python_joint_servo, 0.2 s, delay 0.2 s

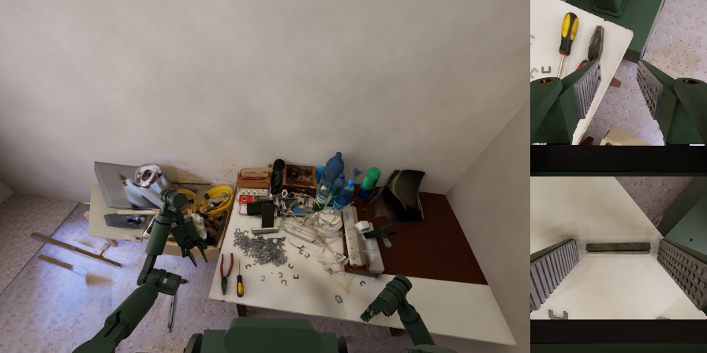R joints 111 -68 67 120 35 -127 0, 272 -452 7, 0 0 -100, -62 78 0, 79. L joints -141 -92 105 -75 -45 135 122, 427 298 141, -35 -29 -89, -36 92 -16, 38. Camera -40 20 1185, 69 0 -72, 2 -100 2
right.servo_j([1.943, -1.190, 1.171, 2.092, 0.619, -2.218, 0.005])
right.gripper.move(0.079)
left.servo_j([-2.457, -1.609, 1.825, -1.301, -0.778, 2.355, 2.124])
left.gripper.move(0.038)

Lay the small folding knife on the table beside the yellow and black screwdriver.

right.servo_j([1.940, -1.190, 1.172, 2.095, 0.619, -2.218, 0.004])
right.gripper.move(0.064)
left.gripper.move(0.040)
